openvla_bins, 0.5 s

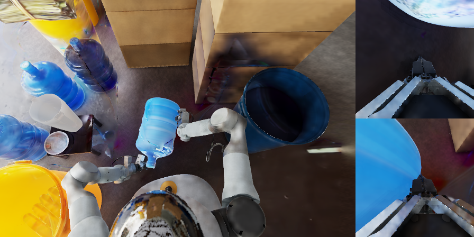R 17 -38 1295, -11 -38 92, 99 3 13, 0. L -180 331 1297, 63 -1 77, 77 0 -63, 0. Camera 1352, 2 -34 -94

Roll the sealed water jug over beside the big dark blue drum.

128 127 129 128 128 128 0 128 128 128 128 116 127 0
